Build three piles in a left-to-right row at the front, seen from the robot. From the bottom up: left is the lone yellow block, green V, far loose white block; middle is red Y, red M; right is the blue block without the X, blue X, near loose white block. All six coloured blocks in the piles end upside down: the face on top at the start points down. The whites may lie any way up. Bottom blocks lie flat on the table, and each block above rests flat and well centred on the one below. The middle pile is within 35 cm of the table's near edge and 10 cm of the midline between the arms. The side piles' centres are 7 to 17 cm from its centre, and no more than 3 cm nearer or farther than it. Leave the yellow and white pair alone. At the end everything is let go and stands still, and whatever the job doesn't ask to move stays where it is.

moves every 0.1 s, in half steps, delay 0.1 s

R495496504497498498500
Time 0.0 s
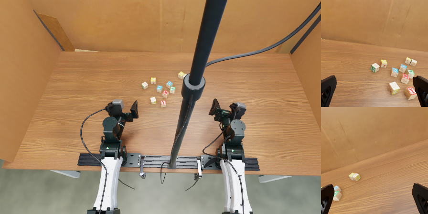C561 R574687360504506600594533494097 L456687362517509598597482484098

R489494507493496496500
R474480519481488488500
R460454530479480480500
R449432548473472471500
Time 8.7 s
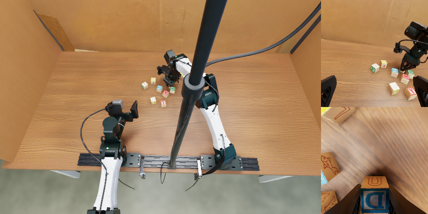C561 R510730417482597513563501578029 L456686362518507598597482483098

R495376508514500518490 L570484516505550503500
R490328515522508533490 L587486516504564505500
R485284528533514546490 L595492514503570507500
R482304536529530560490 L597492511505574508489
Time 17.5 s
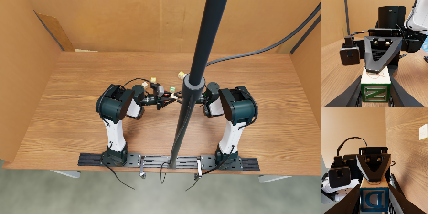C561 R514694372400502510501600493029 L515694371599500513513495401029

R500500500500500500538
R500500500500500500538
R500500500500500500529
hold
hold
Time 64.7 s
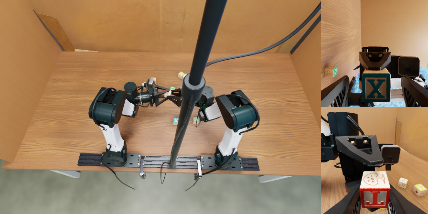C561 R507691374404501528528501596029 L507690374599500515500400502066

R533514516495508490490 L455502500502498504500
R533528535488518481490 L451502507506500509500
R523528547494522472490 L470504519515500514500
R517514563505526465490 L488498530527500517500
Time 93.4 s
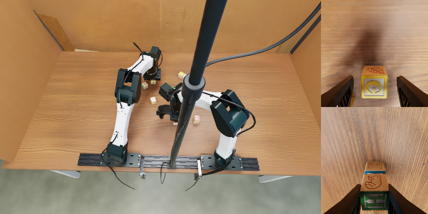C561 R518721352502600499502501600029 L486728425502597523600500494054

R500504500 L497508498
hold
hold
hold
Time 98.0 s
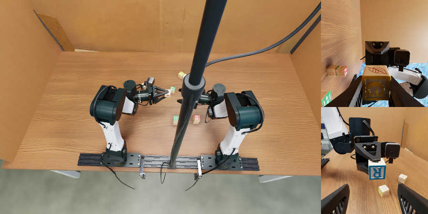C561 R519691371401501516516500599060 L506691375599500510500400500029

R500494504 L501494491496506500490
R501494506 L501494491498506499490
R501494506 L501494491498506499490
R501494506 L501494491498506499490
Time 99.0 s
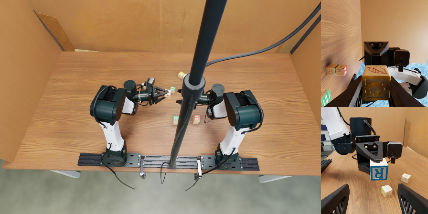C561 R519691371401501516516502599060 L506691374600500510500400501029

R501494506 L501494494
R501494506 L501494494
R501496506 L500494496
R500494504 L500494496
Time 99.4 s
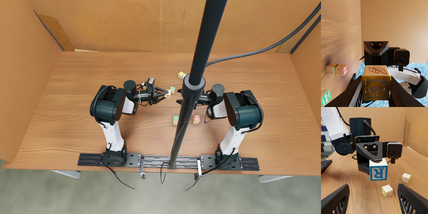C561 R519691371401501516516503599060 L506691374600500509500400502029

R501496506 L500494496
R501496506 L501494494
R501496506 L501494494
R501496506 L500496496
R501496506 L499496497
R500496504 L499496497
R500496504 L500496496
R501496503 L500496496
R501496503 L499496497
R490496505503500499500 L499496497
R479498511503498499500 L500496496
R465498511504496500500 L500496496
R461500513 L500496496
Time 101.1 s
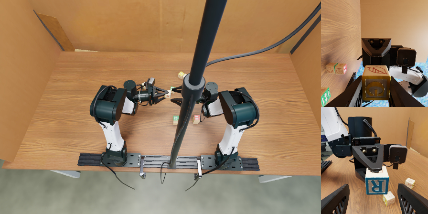C561 R511691373401500513513502599060 L506691374600500508500400502029

R483500508 L501496498
R483500508 L501496498
R481500507 L501496498
R481500507 L500496500
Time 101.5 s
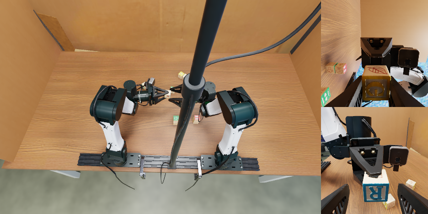C561 R508691373401500514514502599060 L506691374600500508500400502029

R487500506 L500496500
R491498506 L500496500
R495500504 L500496500
R495500504 L500496500
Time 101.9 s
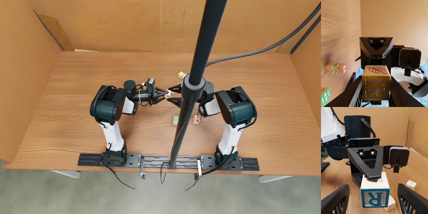C561 R507691374401501514514502599060 L506691374600500508500400502029

R496500502 L500496500
R494500501 L500496500
R494498501
R494498501 L500496500
R496498502
R496498502
R496498502
R496498502
R496498502
hold
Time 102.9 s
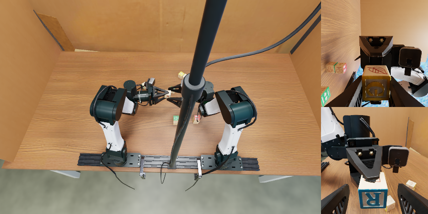C561 R507691374401501514514502599060 L506691374600500508500400502029

hold
hold
hold
hold
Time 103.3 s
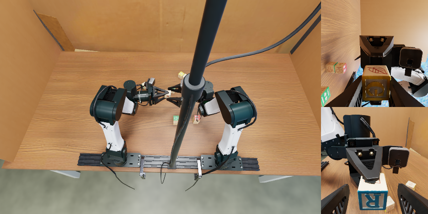C561 R506691374401501514514501599060 L506691374600500508500400502029

hold
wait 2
R500500500500498500460
R501500498500498500460
R501500498500498500462
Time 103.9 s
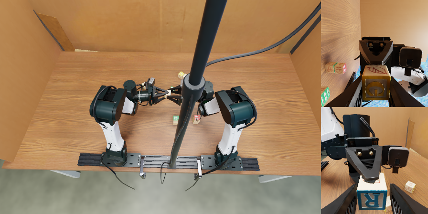C561 R506691374401501513513501599029 L506691374600500509500400502029

R502500501500500500472
R502500501500500500472
R502500501500500500472
L501500498500502500538
L501500498500502500538
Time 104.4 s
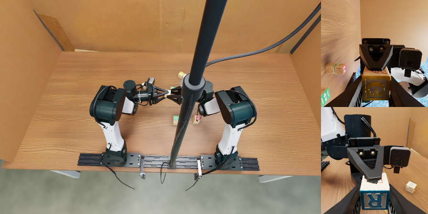C561 R506691374401501513513501599029 L506691374600500508500400502037

L500500500500502500529
hold
hold
L500500504
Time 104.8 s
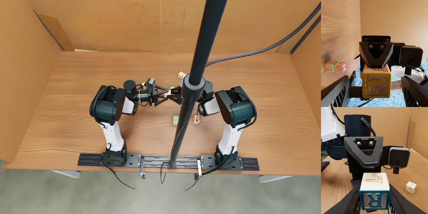C561 R506691374401501513513501599029 L506690373600500506500400502066

L501500506
R515502498 L486500503
R531502496 L472500504
R524508499495500492490 L446500507502494504500
R511512497492500486490 L428504509504492505500
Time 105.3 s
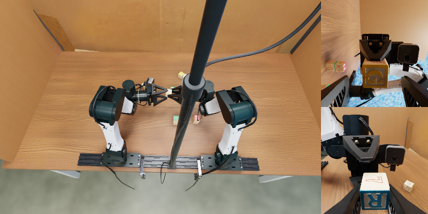C561 R509693376401503515516505599029 L503690374600501507500400504066

R488502497500500481490 L434504511512492507500
R476486509513500480490 L447508509516492508500
R463488514514500473490 L458502511524494510500
R456498515513502468490 L458496521530492512500
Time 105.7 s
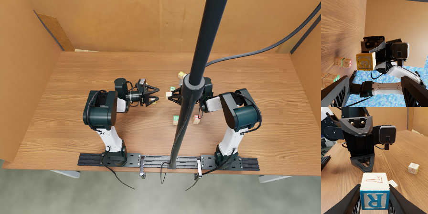C561 R507698376403519513517518597029 L493693375599506512504401512066

R448502512514502459490 L458492526539492513500
R444506510515502453490 L459492528541492514500
R443510505516500444490 L455496526539490517500
R445514501515498438490 L455496526538490519500
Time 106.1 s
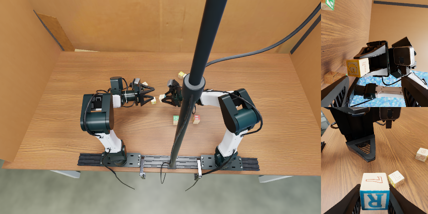C561 R498704374412546508519521596029 L487694377598511517509401509066

R453518492516496432490 L446500530539490524500
R459526486514494429490 L440504531539488529500
R473536476512492425490 L424512531545488537500
R480536471510490424490 L412522528541488544500
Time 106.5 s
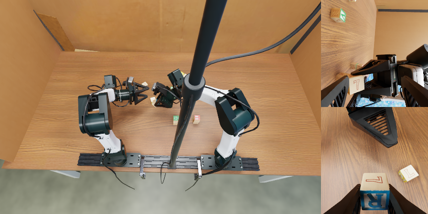C561 R490707367436577501519515597029 L478693379595519525519402505066

R492524467514486424490 L392528518541492559500
R498514466513482426490 L377538508538494568500
R507512466516480430490 L363542481534504578500
R509514470516478432490 L357542458526514582500
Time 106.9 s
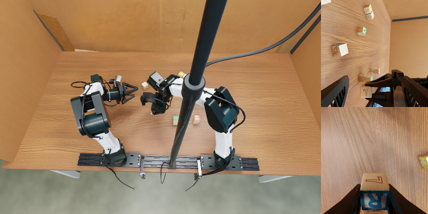C561 R489710357475597494511509599029 L460695378585541535543410500066

R512530481514482447490 L366528431522528582500
R509544494513486464490 L377516414520538578500
R510546504509494478490 L405504417517540563500
R510538504506496487490 L428496430516540550500
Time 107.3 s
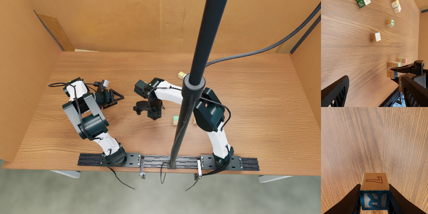C561 R490714353497600497504503600029 L443696367572562530567426494066

R506524501504498493490 L452496449511534535500
R504518498 L465496462509526524500
R506516494 L476500478507518516500
R505516492 L484500488505512510500
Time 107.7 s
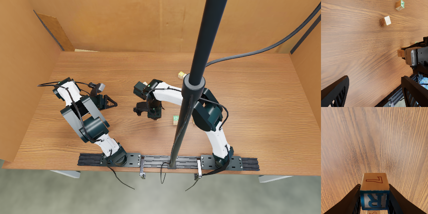C561 R490716355500600499504501600029 L436694358565572523576438481066

R506518490 L489500495503508507500
R506518490 L492498497501504506500
R506518490 L492498497
R506518490 L492498497
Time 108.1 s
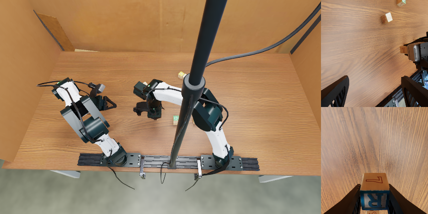C561 R490716355500600500504500600029 L436695358564573523577440478066

R506518490 L494498499
R505514492 L494498499
R505512492 L494498499
R505512492 L494498499
R505514492 L494498499
R505512492 L494498499
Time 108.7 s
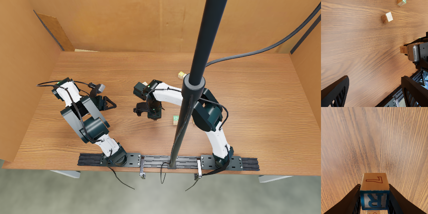C561 R490717354500600499504501600029 L436695358564574523577440478066

R507512493 L496498500
R507512493
R507514493
R506512494
R504512493
R504512493
R504512493
R504512493
R504512493
R504512493
R504510493
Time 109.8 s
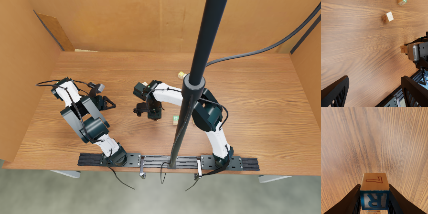C561 R491717354501600499503501600029 L435694358563574523578441477066

R505508496
R503504499
hold
hold
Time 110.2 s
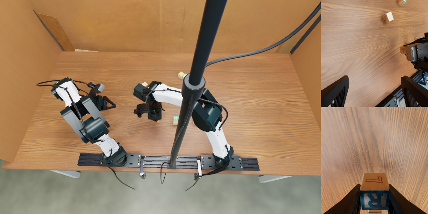C561 R491718353501600499503501600029 L435694358563574523578441477066

hold
R503508499
R503514499
R504514498
R503516499
R503516499
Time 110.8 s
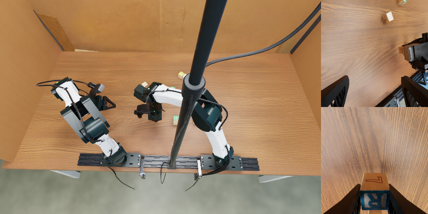C561 R491720353501600499503501600029 L435694358563574523578441477066

R503518499
R503518499
R503518499
R503518499
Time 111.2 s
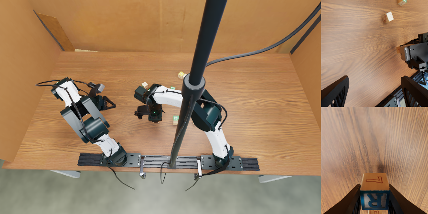C561 R491723353501600499503501600029 L435694358563574523578441477066

R506516499
R503516499
R503516499
R502516501
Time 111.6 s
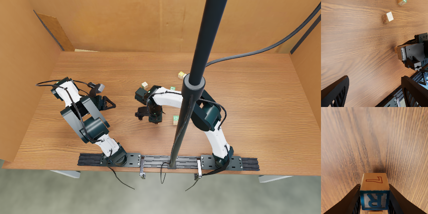C561 R491726353501600499503501600029 L435694358563574523578441477066

R503516499
R503516499
R503514499
R502514501
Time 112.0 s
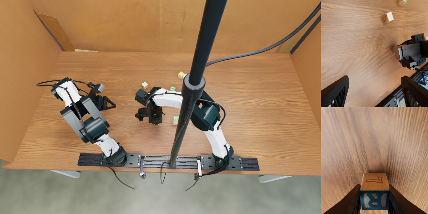C561 R491729353501600499503501600029 L435694358563574522577441477066

R502514501
R503516499
R504518500
R500500500
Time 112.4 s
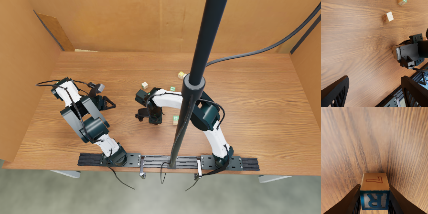C561 R491729353501600499503501600029 L435694358563574522577441477066

R500500500500500500490
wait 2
R500500500500500500532
R500500500500500500532
R500500500500500500525
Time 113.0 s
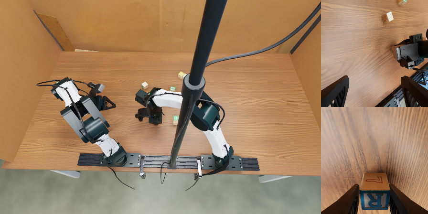C561 R491729353501600499503501600059 L435694358563574522577441477066

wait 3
R500486500
R500470500
R499428502
R490384508
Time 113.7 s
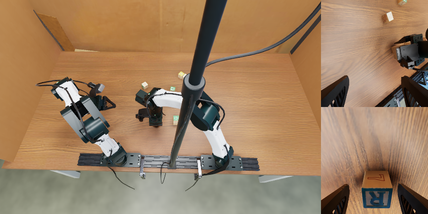C561 R494728351505600496503504600060 L435694358563574522577441477066

R465354544503494521500
R452344574501488536500
R449386616497478550500
R454444641492470559500
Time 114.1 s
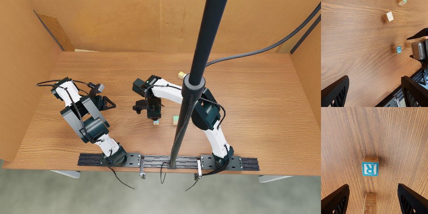C561 R488707362494600498499502600060 L435694358563574522577441477066

R474510640489464555506
R483536626491458556506
R481534587496464547500
R479526553501470540500
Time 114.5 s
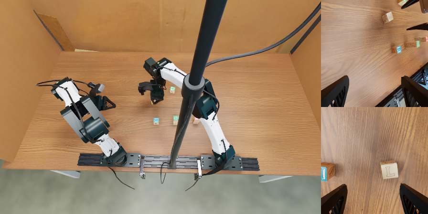C561 R489715386473596492486505599065 L435694358563574522577441477066

R478514520502480527500
R480514497498486518500
R490512489494492510500
R494504491493494507500
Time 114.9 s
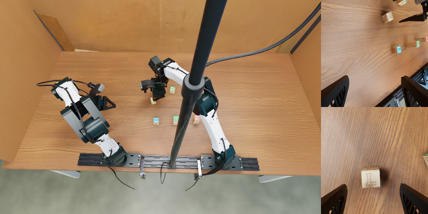C561 R487719389465593492479500598065 L435694358563574522577441477066

R494498494495496508500
R494496494496498507500
R496496495496498507500
R496494495496500507500
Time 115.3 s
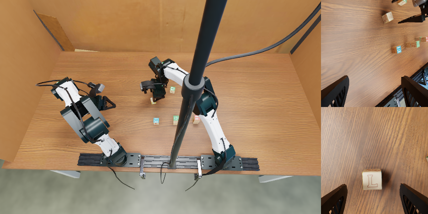C561 R486719388465593491477501597065 L435694358563574522577441477066

R495494497496500507500
R495492497496500507500
R495492497496500507500
R495492497496500507500
R495492497496500507500
R495492497496500507500
R495492497496500507500
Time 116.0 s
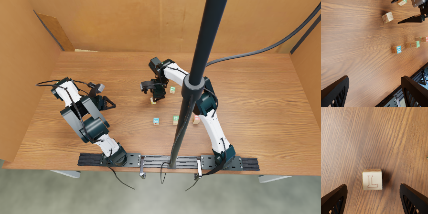C561 R486720388465593491477501597065 L435694358563574522577441477066

R495492497496500507500
R497494498
R498494499
R498496499
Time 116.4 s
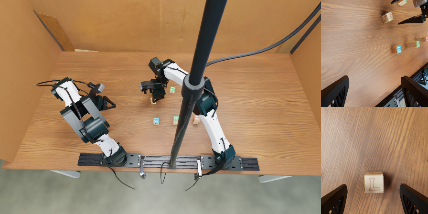C561 R485719387462592489477502597065 L435694358563574522577441477066

hold
R500496500
R502496501
R502496501
hold
R502496501
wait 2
R500506500500498500500
R500516500500496500500
R500530500
R500540500500494500500
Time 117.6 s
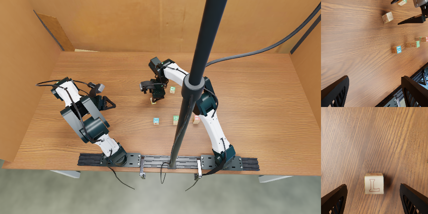C561 R485720388461592489476501597065 L435694358563574522577441477066

R502544497
R502540497
R502534497
R501526498
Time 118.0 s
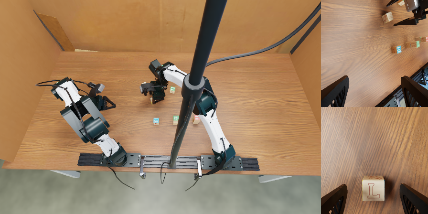C561 R485724388461592489474501597065 L435694358563574522577441477066

R501526498
R501528498
R502532497
R505528496
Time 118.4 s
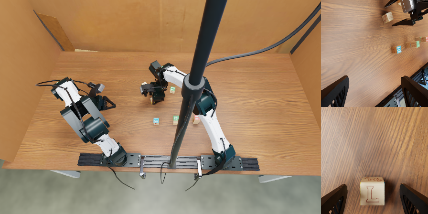C561 R485727388461592489474500596065 L435694358563574522577441477066

R502522497
R502516497
R501514498
R501514498
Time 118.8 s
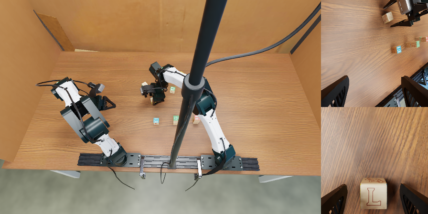C561 R485728387462592489474501596065 L435694358563574522577441477066

R501512498
R501512498
R501514498
R501514498
R503512499
R501512498
R501512498
R501512498
R501512498
R503514499
R503512499
R501508498
R500504500
R500504500
